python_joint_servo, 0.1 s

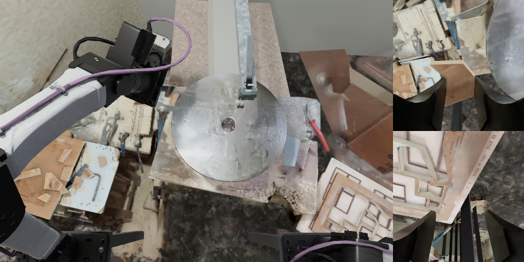R joints -98 156 66 2 0 5, -39 -600 -251, 0 -3 -100, -97 23 -1, 70. L joints -28 104 76 -33 -3 -3, 374 122 99, 46 -18 -87, -40 -92 -2, 38. Camera 55 1 738, 32 0 -95, 1 -100 0
right.servo_j([-1.717, 2.727, 1.151, 0.033, -0.004, 0.083])
right.gripper.move(0.070)
left.servo_j([-0.480, 1.818, 1.334, -0.572, -0.051, -0.050])
left.gripper.move(0.038)

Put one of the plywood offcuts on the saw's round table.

right.gripper.move(0.071)
left.servo_j([-0.650, 2.009, 1.569, -0.677, -0.058, -0.116])
left.gripper.move(0.024)
